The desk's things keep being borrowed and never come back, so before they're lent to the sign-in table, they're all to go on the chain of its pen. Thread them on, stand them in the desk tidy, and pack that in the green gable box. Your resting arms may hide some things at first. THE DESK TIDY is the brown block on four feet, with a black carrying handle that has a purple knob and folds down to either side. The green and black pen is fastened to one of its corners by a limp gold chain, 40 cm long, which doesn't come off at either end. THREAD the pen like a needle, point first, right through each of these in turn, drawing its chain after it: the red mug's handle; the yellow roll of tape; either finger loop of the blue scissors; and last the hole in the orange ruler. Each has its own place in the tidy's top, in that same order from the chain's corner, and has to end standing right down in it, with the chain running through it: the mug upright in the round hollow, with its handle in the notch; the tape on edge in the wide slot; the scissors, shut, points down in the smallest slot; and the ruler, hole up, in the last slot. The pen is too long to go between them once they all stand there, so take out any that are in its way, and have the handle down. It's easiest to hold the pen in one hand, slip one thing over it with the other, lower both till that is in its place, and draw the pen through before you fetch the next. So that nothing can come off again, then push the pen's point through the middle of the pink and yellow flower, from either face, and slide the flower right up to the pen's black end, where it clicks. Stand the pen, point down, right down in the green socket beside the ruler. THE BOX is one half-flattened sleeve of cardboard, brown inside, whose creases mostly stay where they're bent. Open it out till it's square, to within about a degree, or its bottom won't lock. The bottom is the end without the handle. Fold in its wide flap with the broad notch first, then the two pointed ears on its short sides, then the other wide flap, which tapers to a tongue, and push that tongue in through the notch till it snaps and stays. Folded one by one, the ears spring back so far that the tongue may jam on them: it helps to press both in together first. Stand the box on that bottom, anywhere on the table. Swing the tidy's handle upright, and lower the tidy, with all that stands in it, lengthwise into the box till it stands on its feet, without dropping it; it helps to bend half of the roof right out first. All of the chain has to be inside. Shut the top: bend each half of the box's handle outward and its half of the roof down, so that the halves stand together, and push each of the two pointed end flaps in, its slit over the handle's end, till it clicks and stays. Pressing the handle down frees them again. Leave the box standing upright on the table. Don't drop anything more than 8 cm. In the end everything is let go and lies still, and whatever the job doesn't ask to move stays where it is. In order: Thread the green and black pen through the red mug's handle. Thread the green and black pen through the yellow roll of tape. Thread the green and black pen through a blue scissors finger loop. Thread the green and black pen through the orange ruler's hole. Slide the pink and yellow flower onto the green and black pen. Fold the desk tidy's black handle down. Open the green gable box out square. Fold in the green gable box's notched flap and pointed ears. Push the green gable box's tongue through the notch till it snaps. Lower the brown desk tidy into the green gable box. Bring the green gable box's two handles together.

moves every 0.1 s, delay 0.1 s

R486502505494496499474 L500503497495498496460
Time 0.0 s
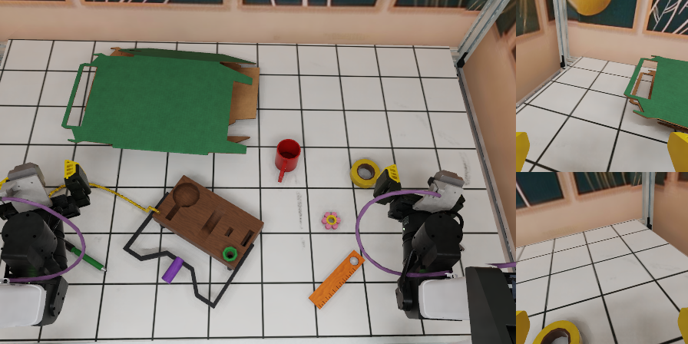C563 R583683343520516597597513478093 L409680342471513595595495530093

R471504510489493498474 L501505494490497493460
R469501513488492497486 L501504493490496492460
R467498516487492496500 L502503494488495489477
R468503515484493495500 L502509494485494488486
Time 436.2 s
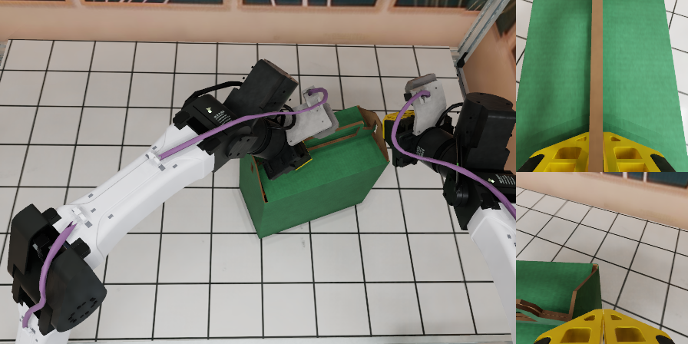C563 R560654354465551578591500541000 L527663342563575521534498406005

R493506490499505500500 L499501502
R497506492499505500500 L499501502
R499506493499505500500 L499501501
R500506494500505500500 L499501502
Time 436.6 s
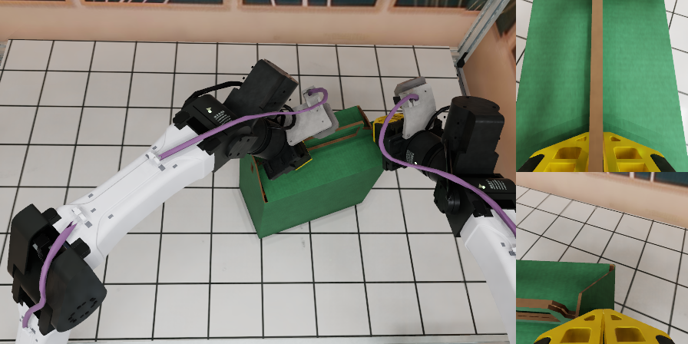C563 R556654352465552578591500541000 L527663342563575521534498406005

R499506494500504500500 L499501502
R498506494500504500500 L499501501
R499504495501504500500 L499501502
R500504495501504500500 L499501502
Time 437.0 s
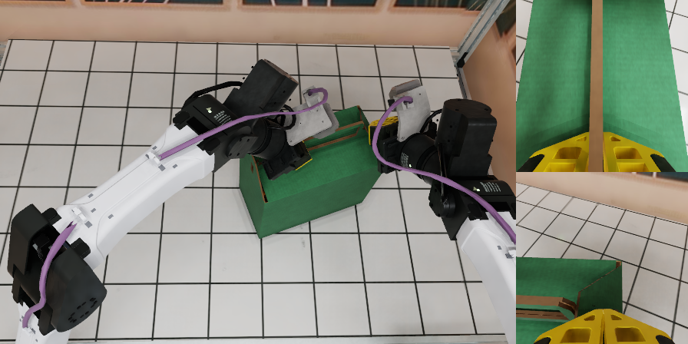C563 R555655352466553578592500540000 L527663342563575521534498406005

R500504495501503501500 L499501502
R500504496 L499501501
R500505496 L499501502
R500504496 L499501502
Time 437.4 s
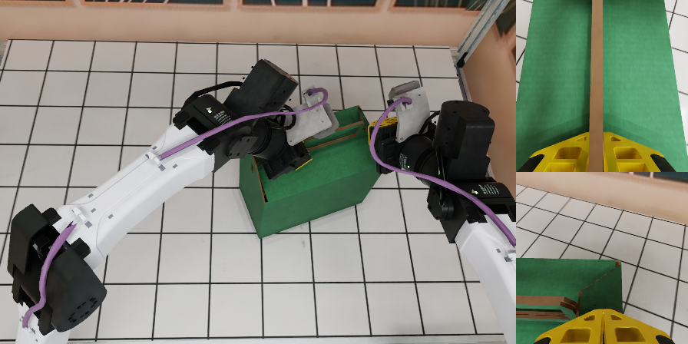C563 R555655351467552579592499539000 L527663342563575521534498406005

R500504496 L499501502
R500504496 L499501502
R500504498 L499501502
R500504498 L499501502
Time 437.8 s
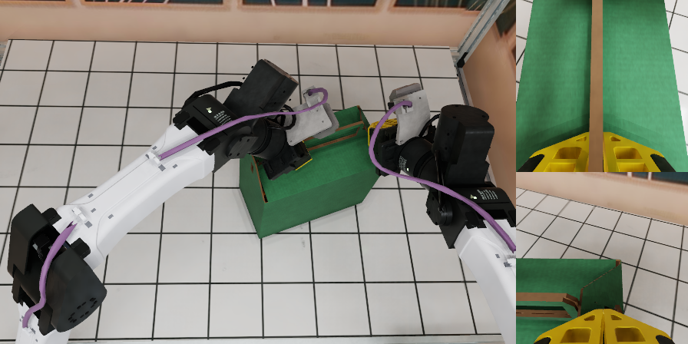C563 R555655351468551580593499538000 L527663342563575521534498406005

R500504499 L499501502
R500504499 L499501501
R500504499 L499501501
R500504499 L499501502
R500504499 L499501502
R500504499
R500504499 L499501501
R500504499 L499501502
R500504499 L499501502
R500504499 L499501502501499501514
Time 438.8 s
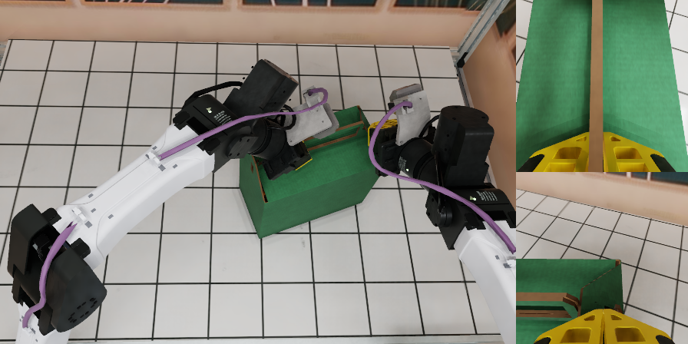C563 R555655351468550580593500537000 L527663342563575521534498406005

R500503499 L499501502501499501511
R500504499 L499501502501499500507
R500504499 L498501503
R500504499 L498501503
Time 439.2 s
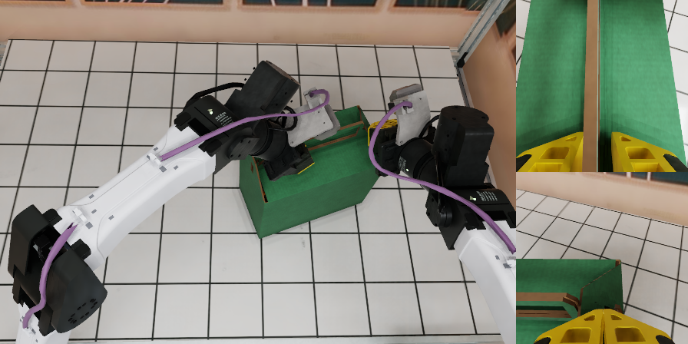C563 R555655351468550580593500537000 L527663341563575521534498406017

R500503499 L497501502
R506501501 L492488500501499497500
R512499503 L486475498502499494500
R518496505 L482462495503500491500
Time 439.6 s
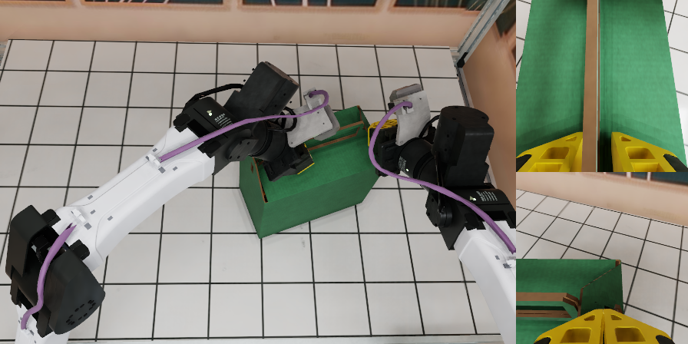C563 R555655351468550580593500537000 L527663341563574522534499406017

R521494506 L479450492504500488500
R529486505 L472447490505501486500
R533475503504498498500 L468443487507502483500
R528469504506498498500 L477443490508503482500
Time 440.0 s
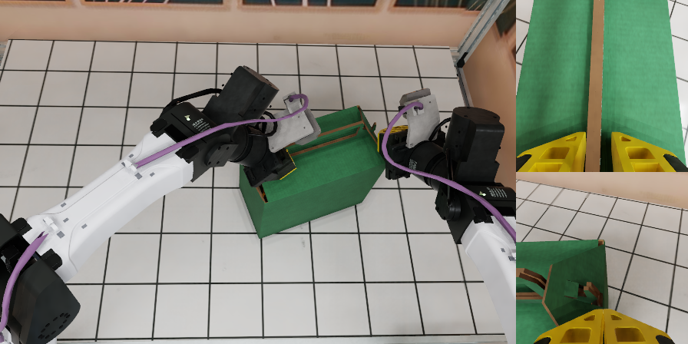C563 R561659350469556577593504536000 L517663338561576522537497407017

R528461504509497498500 L480441491511504480500
R530458504510496498500 L481442492513505479500
R533458504510497498500 L480444491513505480500
R522463505510497497500 L483445494514505479500
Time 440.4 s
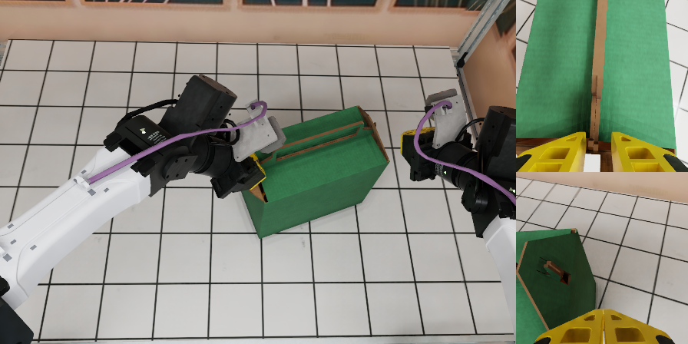C563 R570657348469557576594505535000 L505662333563575522539493408017

R510469506510496497500 L490449496515506479500
R504472507509496497500 L493456496514506481500
R505471508510497497500 L499456498514506483500
R506471509510498497500 L503457500514506483500
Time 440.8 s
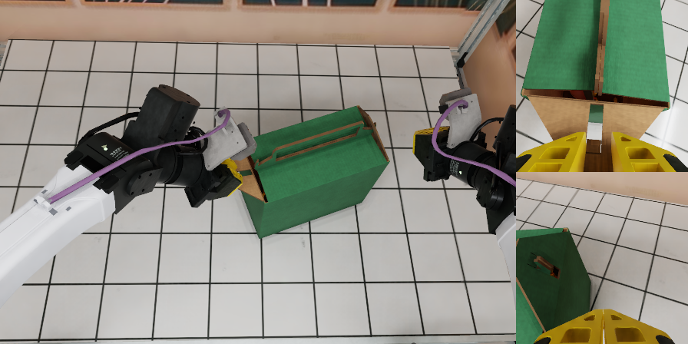C563 R573655347467557575593506536000 L497662330567570523539493408017

R507470510510498497500 L505458501514506483500
R507474509509499497500 L504460502513506484500
R505482507507500498500 L505459502513505484500
R502492504504500499500 L505459503514505484500
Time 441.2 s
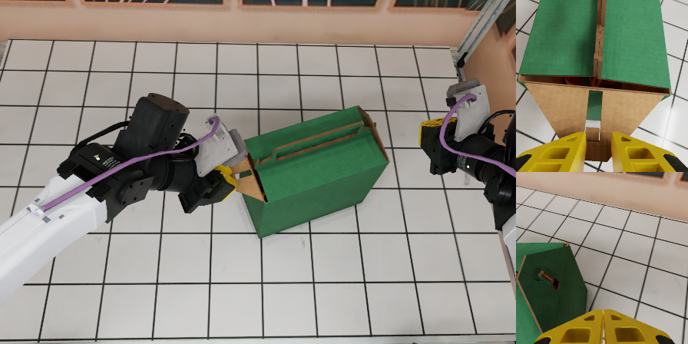C563 R574650349467553578593502538000 L495664329569568523539492408017

R501495503 L505459502514505485500
R502495503 L504461502513505486500
R502496503 L505461503512505487500
R501497502 L505461503511505488500
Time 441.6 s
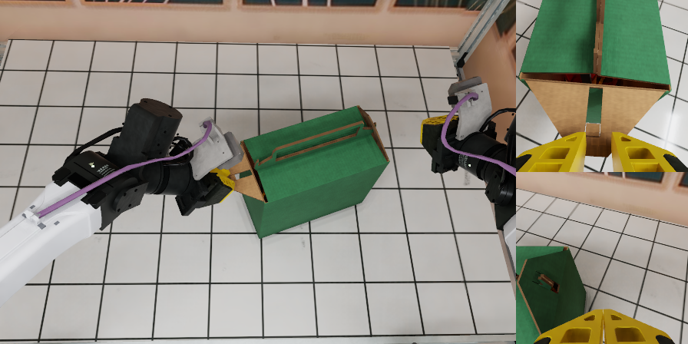C563 R574649349467552579592501538000 L495664329572565525538494408017

R500498501 L506461503511504488500
L506461503511504488500
L506461503510504489500
L506461503510504489500
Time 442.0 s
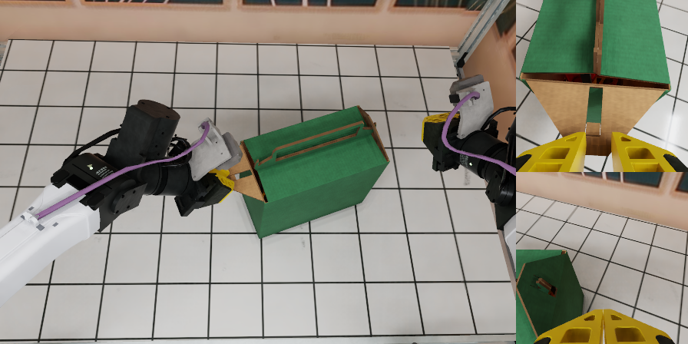C563 R574648350467551580593500538000 L495664329573564525538494408017

L506463503510504490500
L507467503509504491500
L506477502507503494500
L505486503504502496500
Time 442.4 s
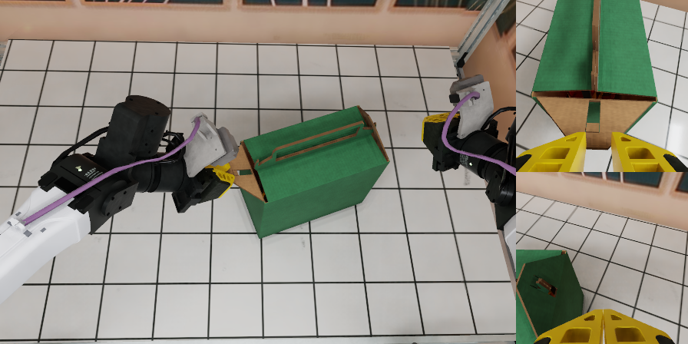C563 R574648350467551580593500538000 L495658329577558527535496407017

L503491503503500498500
L502493503
L501495503
L500498501
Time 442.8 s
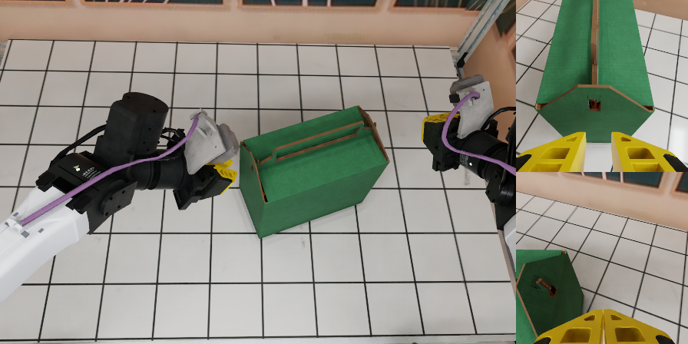C563 R574648350467551580593500538000 L496655330579555527534498406017

L500499501
hold
hold
L506501503
L512502506
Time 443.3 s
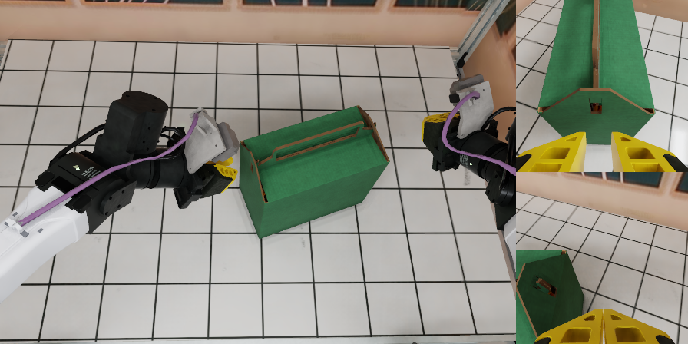C563 R574648350467551580593500538000 L496654330579554528534499406017

L516503510
L520509512
L522517511496499502500
L520520510494498503500
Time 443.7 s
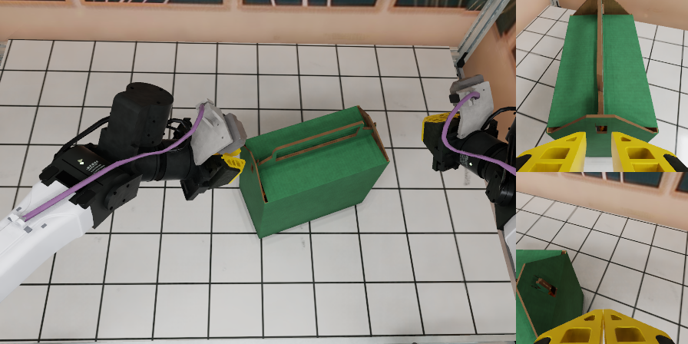C563 R574648350467551580593500538000 L500650332581551529533502406017

L519519509495498503500
L518517509496498502500
L514517507496498502500
L512518506495498502500
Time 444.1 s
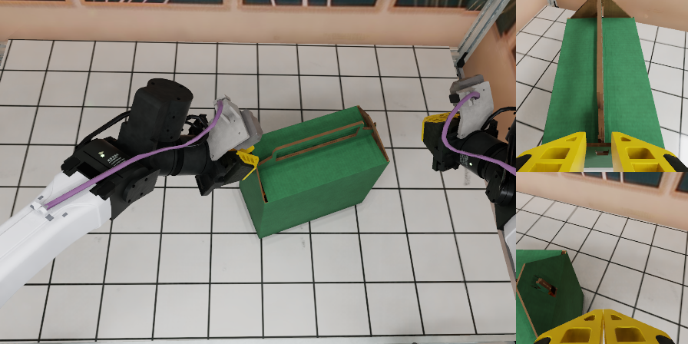C563 R574648350467551580593500538000 L505651334581552529533502405017

L511519506495497503500
L511520506495498503500
L512521505495498503500
L512523505495498503500
